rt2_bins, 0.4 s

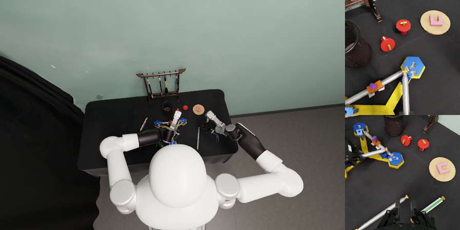R 445 -236 152, 51 50 -70, 70 -71 0, 20. L 455 -25 65, 46 -21 -87, -41 -91 0, 12. Camera 0 -2 1267, 44 0 -90, -5 -100 -2

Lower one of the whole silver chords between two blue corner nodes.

0 128 128 128 128 128 128 183 128 118 121 127 127 122 255
